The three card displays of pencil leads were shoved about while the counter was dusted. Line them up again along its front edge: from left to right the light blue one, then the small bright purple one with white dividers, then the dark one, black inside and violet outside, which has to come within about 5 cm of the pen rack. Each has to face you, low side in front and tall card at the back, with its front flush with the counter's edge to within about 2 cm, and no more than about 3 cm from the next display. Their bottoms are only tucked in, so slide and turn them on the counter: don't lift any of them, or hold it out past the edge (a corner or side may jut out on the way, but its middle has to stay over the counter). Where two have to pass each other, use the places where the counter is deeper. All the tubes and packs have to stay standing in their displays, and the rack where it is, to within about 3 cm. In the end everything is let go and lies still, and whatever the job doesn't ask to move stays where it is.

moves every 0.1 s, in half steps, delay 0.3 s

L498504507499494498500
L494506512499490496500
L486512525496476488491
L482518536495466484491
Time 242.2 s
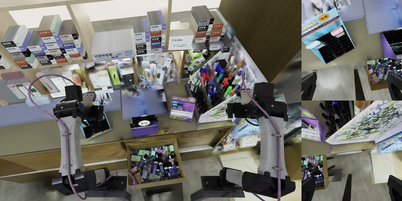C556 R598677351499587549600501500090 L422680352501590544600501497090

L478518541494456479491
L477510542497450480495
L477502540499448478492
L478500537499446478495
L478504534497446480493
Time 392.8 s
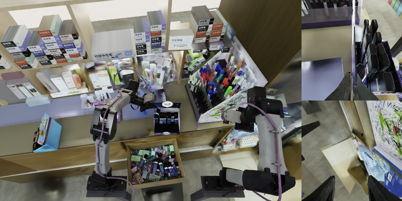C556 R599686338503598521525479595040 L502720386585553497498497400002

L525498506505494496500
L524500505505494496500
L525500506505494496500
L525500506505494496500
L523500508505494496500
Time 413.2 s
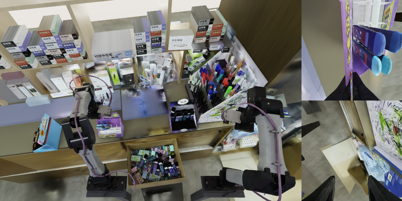C556 R599686338503598521525479595040 L413723369502600497504497400002

L496498508
L496498508
L496500508
L496500505
L496498505
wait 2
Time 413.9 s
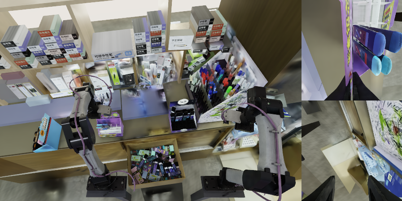C556 R599686338503598521525479595040 L413723370502600498504497400002

hold
hold
hold
hold
hold
hold
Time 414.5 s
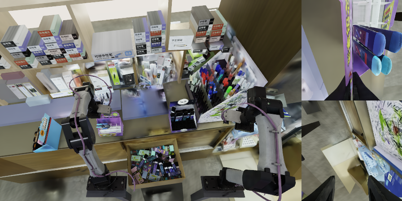C556 R599686338503598521525479595040 L413722371501600499504499400002

L505504496
L512504496
L516506495
L515506494
L517506492
L517508490
L520508487
L522506486
L517504490
L517502490
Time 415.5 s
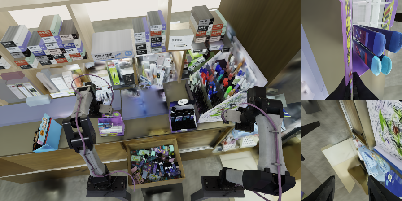C556 R599686338503598521525479595040 L416723371501600498503498400002

L517502490
L522504489
L522502489
L517502490
L517502490
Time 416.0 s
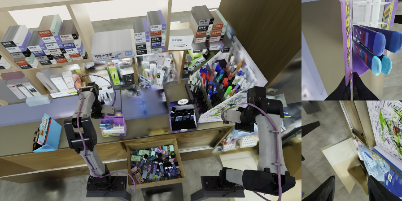C556 R599686338503598521525479595040 L419723370501600498503498400002

L517504490498496501500
L522504489
L522504489
L516504488
L514502489
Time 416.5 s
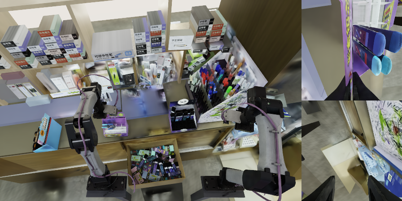C556 R599686338503598521525479595040 L422723370501600498503498400002

L514502489
L520504490
L522504489
L516504491
L516504491
